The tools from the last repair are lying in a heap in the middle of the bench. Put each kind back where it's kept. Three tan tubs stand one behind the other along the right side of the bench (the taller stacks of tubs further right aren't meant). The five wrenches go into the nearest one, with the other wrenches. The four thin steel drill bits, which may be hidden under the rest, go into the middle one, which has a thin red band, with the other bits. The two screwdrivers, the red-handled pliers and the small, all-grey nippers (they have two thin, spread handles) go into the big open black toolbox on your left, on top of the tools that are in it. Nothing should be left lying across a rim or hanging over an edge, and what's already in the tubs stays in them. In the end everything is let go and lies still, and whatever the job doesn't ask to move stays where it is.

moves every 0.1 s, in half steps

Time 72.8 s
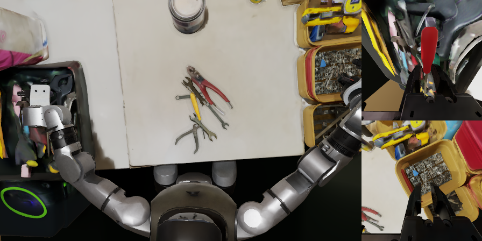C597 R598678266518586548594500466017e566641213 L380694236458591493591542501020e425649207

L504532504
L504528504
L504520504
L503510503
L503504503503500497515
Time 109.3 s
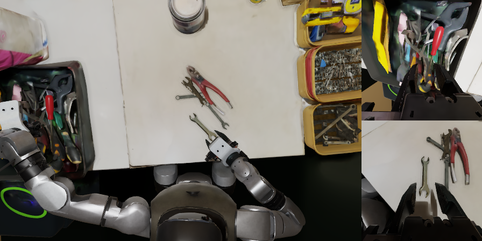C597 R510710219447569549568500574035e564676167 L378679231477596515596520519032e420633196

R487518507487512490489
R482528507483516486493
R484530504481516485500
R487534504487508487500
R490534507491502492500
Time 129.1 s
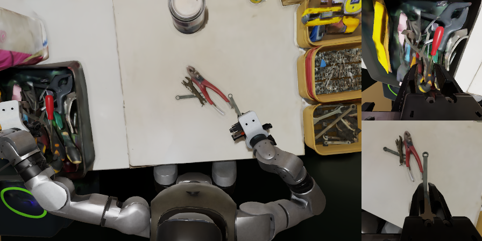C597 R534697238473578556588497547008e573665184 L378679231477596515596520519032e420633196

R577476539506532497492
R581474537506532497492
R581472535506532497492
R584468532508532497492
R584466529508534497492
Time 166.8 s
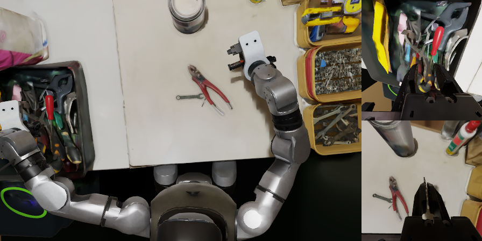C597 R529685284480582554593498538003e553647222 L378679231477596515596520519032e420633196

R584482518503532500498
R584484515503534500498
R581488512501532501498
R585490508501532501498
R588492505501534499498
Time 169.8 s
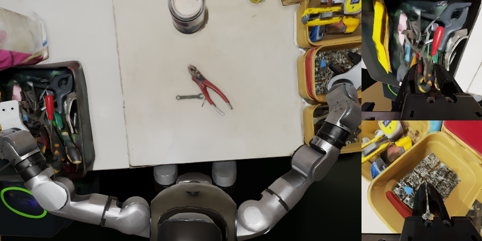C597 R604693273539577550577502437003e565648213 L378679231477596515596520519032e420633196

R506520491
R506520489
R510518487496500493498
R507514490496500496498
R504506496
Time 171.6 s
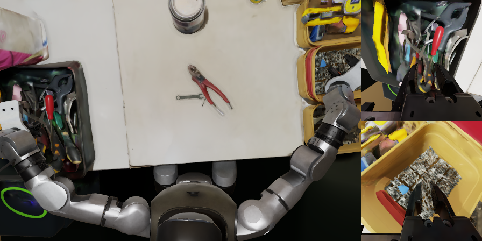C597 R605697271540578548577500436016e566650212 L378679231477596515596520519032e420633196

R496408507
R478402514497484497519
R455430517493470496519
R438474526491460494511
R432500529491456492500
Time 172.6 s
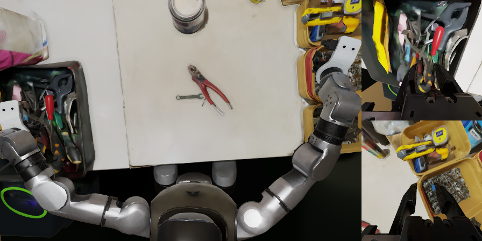C597 R583683282518578559597496476035e564643215 L378679231477596515596520519032e420633196

R446514515497470497500
R444516512494470497500
R432514515496464496500
R448514510496472496500
R444510509497470497500
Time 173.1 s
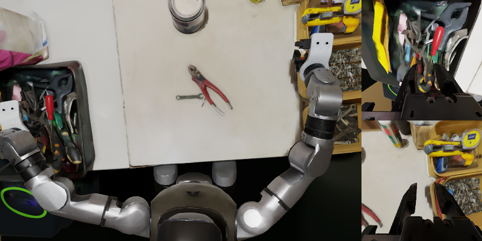C597 R571686284505581559600494499035e562644217 L378679231477596515596520519032e420633196

R431512508497466497500
R442508508499472499500
R438508506499468499500
R434512502497464497500
R443508503500470497500
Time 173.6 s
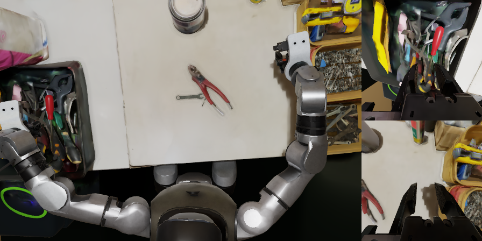C597 R560689285493582557598494521035e561645217 L378679231477596515596520519032e420633196

R441506501500470497500
R429508498499464499500
R445510496497472497500
R442508496499470499500
R432510492499464499500
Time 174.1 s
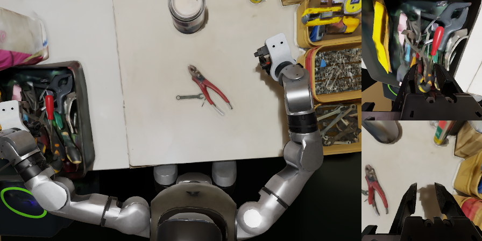C597 R548691283482584552591494541035e560646218 L378679231477596515596520519032e420633196

R443506495499470499500e486514509
R443508492499470499500e486514509
R435510487499466499500
R452508489499474499500
R446512484499470496500
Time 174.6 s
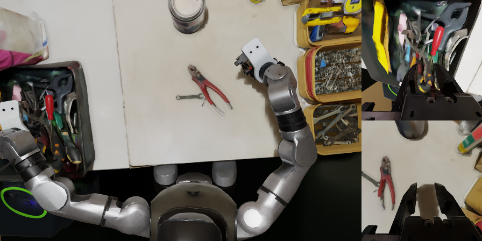C597 R534694280470585542577495564035e557648220 L378679231477596515596520519032e420633196

R438518481497464497500
R446510486499470499500
R449510484500470497500
R439512477500466497500
R423518467499456499500
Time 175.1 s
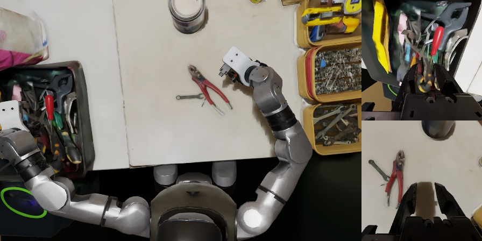C597 R522698274463587531559497581035e555649221 L378679231477596515596520519032e420633196

R423518464497454497500
R429516461499454496500
R430516460499454496500
R432514455499452499500
R432514453499452499500
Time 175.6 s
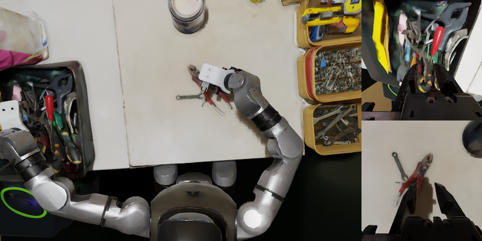C597 R509703265457589515531499595035e551651223 L378679231477596515596520519032e420633196

R440512455500456497500
R444512457499458499500
R459508468500468500500
R464510476501476501500e484516502
R470510482503480500500
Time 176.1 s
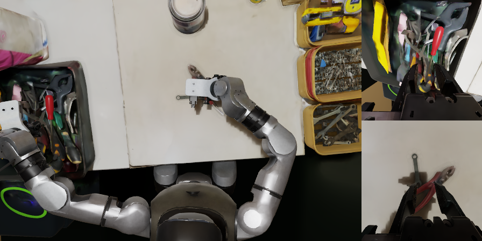C597 R500707256457590500503502600035e548653224 L378679231477596515596520519032e420633196

R470510485501484501500
R477506489501488501500
R480506489501490501500
R484506493501492501500
R483506492500492503500
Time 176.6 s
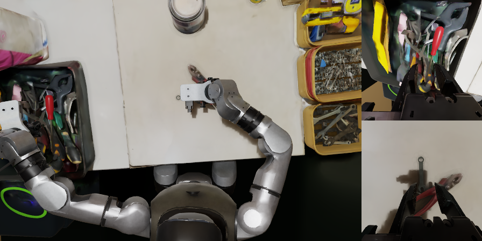C597 R497709253458591496495502600035e546654224 L378679231477596515596520519032e420633196

R482506493500492503500
R484506493501492501500
R486504494501494501500
R489502497
R487500499
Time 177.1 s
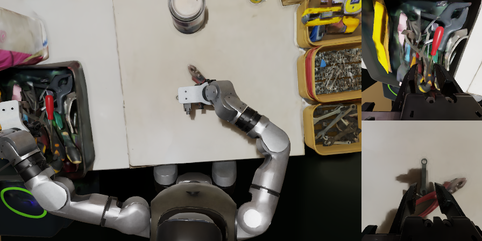C597 R495710251458591494491502600035e545655224 L378679231477596515596520519032e420633196

R489498500
R490498502
R492498503
R493498501
R493496501
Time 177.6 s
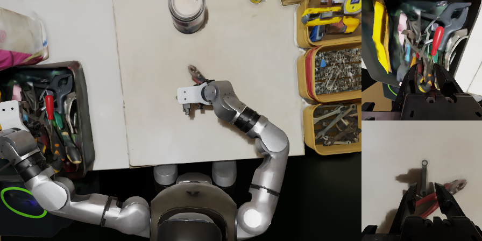C597 R495710251458590494491502600035e544655224 L378679231477596515596520519032e420633196

R496496501
hold
hold
hold
hold
R496518496500502500489
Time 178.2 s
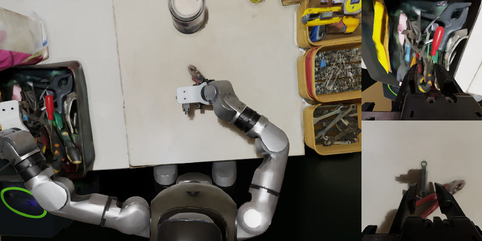C597 R494710251457590494491502600033e544656224 L378679231477596515596520519032e420633196

R490536493500504500489
R490536496500504500493
R496526501
R499524504
R496530501
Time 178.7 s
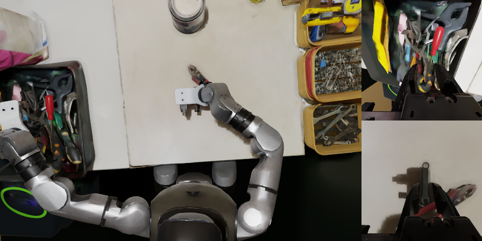C597 R492716250457590495492502600024e542659223 L378679231477596515596520519032e420633196

R497530500
R499526501
R501516501
R503514500
R506514497501500496476
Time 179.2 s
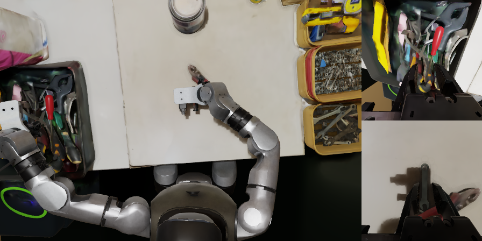C597 R491718251455589494491502600018e540661223 L378679231477596515596520519032e420633196

R506514497501500496476
R508512497501502496488
R510512498501502496490
R510512498499504496490
R510512498499502496490
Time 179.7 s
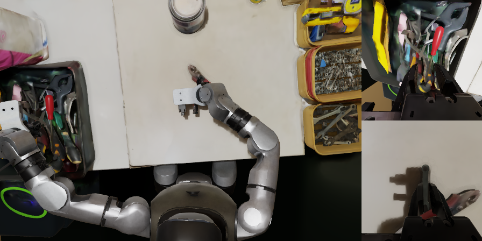C597 R490718250455589495491501600010e540661223 L378679231477596515596520519032e420633196

R507510499
R500506497
R500492497
R497480497
R497450494
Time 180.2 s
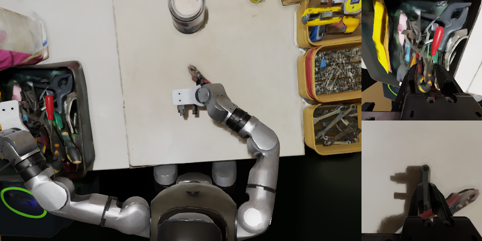C597 R490717250458590495491501600010e540659223 L378679231477596515596520519032e420633196

R497422500
R494408497
R496408496
R499440496
R500472494
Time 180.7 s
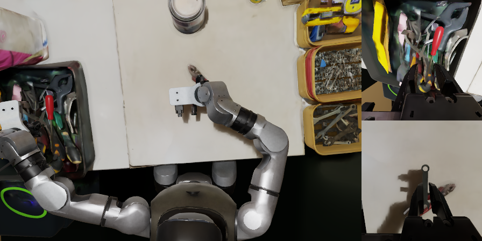C597 R490701251458590495491501600010e542651226 L378679231477596515596520519032e420633196

R499492496
R500494500
R501496501
R500496503
R500496503
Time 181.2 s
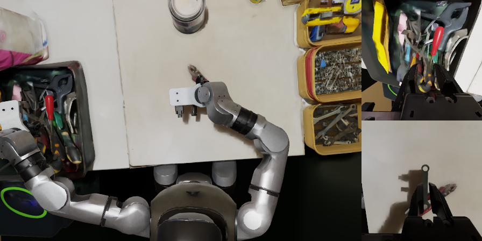C597 R490700250458590495491502600010e543651226 L378679231477596515596520519032e420633196

hold
hold
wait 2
R519498513499516504490
R536496524496532510490
R551496531494542511490
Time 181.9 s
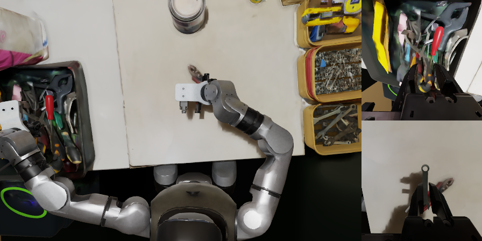C597 R494700253454589499504503600010e546651224 L378679231477596515596520519032e420633196

R551498528492542511490
R557496528493544510490
R560496528493544510490
R567496526494546509490
R562494522494544509490
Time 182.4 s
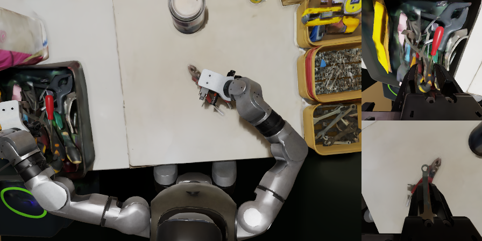C597 R508699260450586512536508593010e555653220 L378679231477596515596520519032e420633196

R572492520496544507490
R574492519496544507490
R577490516497544506490
R577490513497544506490
R552494507497528503490
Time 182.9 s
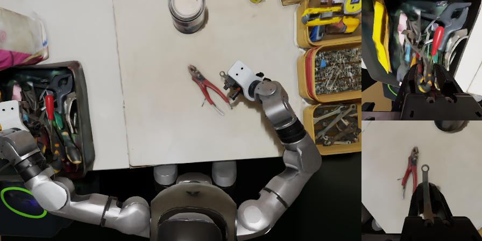C597 R525697264453584527564512576010e563653214 L378679231477596515596520519032e420633196

R550492504497528503490
R564492504497534500490e518510479
R555494501497528500490e515510481
R558488504500528500490
R572486503501534496490
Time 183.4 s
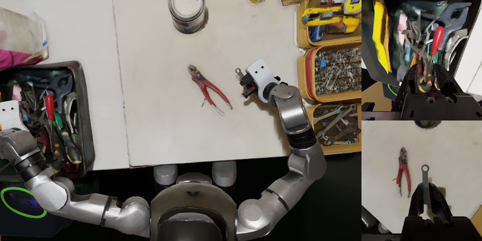C597 R534695265457584534577514563010e566654211 L378679231477596515596520519032e420633196

R565492499499530496490
R559488494499528499490
R569488492499532499490
R566490492499530499490
R564488489499530499490
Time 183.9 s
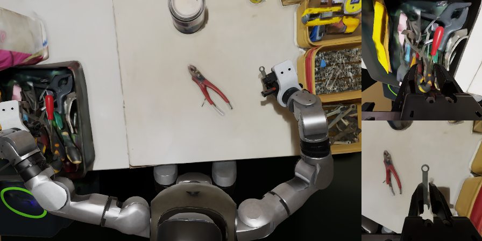C597 R550691265469584544591512541010e570653206 L378679231477596515596520519032e420633196

R572486487499532496490
R568490485497530494490
R568484485499530496490e518480476
R575484481499532496490e520476472
R565488480499528496490
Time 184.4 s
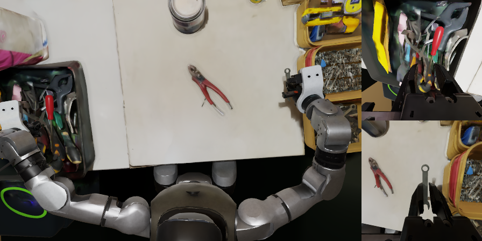C597 R565687262484585550598508518010e573650201 L378679231477596515596520519032e420633196

R561490481499528496490
R570486477499532493490
R568488477499530493490
R569492472499532493490e512478473
R575494470497534492490e512474470
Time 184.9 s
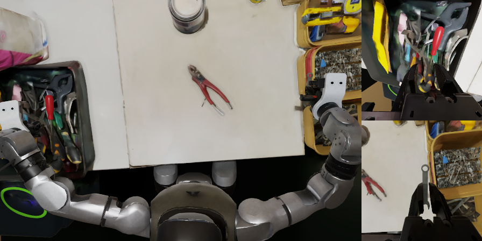C597 R579683258499585553600503496010e576648197 L378679231477596515596520519032e420633196

R563494475499530493490
R556504474496530496490
R569504467496534493490
R560504470496530493490
R559508465494530492490e507484476
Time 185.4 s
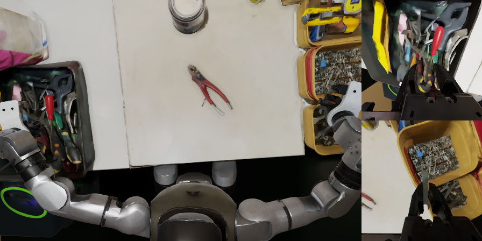C597 R592683253515586550596499474010e577646192 L378679231477596515596520519032e420633196

R563514458493534493490e507486476
R555516461491528494490
R549518458491528497490
R557518450490532493490
R552516453490530493490
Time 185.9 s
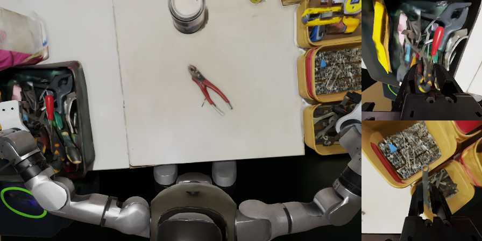C597 R603687244528587540588493453010e578645189 L378679231477596515596520519032e420633196

R549514453490530493490
R552518444489532494490
R545520446487528496490
R542520443487528496490
R545524434486532494490
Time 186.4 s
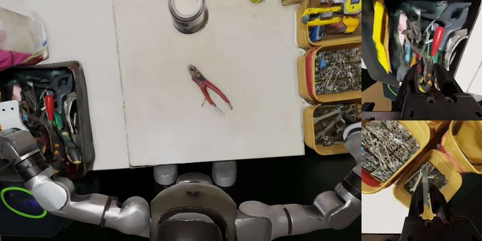C597 R612690234538588527576487436010e578646186 L378679231477596515596520519032e420633196

R540524439486528494490e501522490
R532538450490524496490e497532494
R533552452489522494490
R535560447484522493490
R526568462487514493490
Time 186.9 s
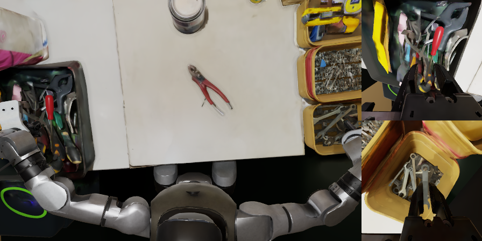C597 R617700226541590516564484425010e578652185 L378679231477596515596520519032e420633196

R515578473490504493490
R511562480491500494490
R511546480491498492490
R510540482493498493490
R505530483493496496490
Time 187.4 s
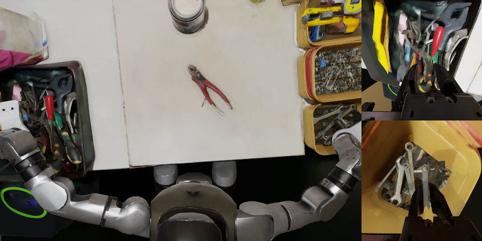C597 R617712226542589516563484424010e577658185 L378679231477596515596520519032e420633196

R508512483491498494490
R510504482491500494515
R508502483491500494515
R507502484493500496512
R507502484493498496500
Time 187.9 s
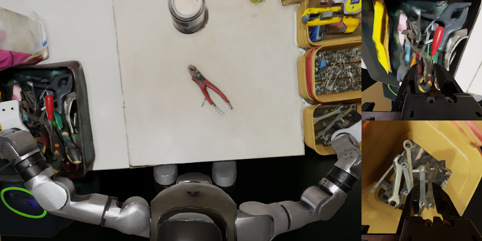C597 R618712225543589515563482425024e576658185 L378679231477596515596520519032e420633196

R506502486494498497500
R504502490
R504500496
R503474497
R503450497
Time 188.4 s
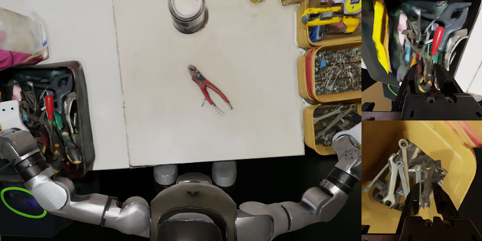C597 R619710223545588512563478426024e577657184 L378679231477596515596520519032e420633196

R497424503
R492418506
R480412509
R473408510
R473442510503498506500e500496506
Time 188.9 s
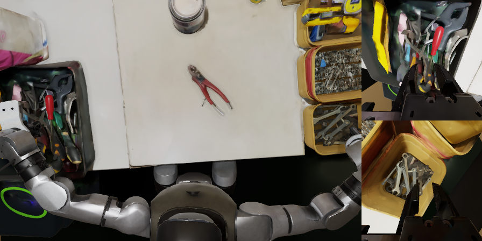C597 R619694223546588510562476425024e579650184 L378679231477596515596520519032e420633196

R483470511504498504500e499506507
R492494506
hold
R496502501
R494504503
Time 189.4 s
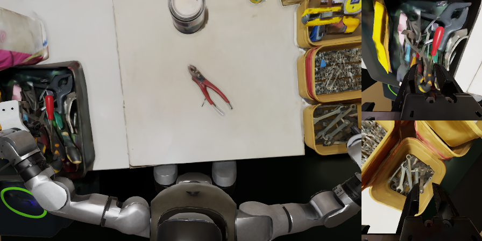C597 R617690224545588512563478426024e578650185 L378679231477596515596520519032e420633196

R497502503
R497500503
hold
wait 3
L503500506500504500500e500500500
L512504525499514501500e504502510
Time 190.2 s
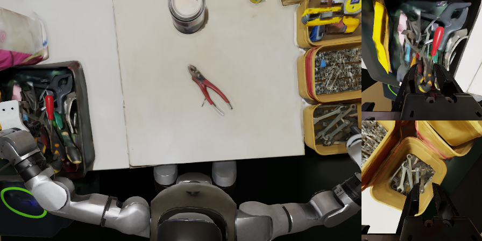C597 R617690224544589512563479426024e578651185 L378680231477596515596520518032e421633197

L527508555496532504500e507506524
L548514586493552510500e513510538
L566514601490564513500e520512545
L596520622490580513500e529514556
L622524630489592514500e537518562
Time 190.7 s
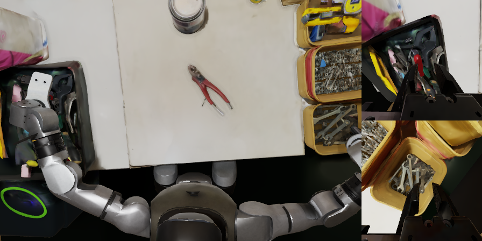C597 R617690224544589513563479426024e578651185 L393684252480596518593525472032e425636206

L653526633489604514500e546518565
L677528620489612514500e556520563
L700528604489616514500e564520560
L720528581489622514500e571520556
L735526557490624513500e578520552
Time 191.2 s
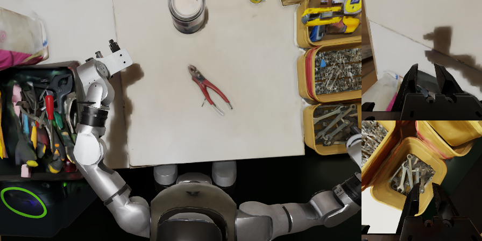C597 R617690224544589513563479426024e578651185 L436694275489597520534523409032e439642220

L736524527492622514500e582518542
L723518501494618514500e581516532
L718516475494616514500e582514525
L693510457496606513500e577512516
L672506447499596513500e572510509
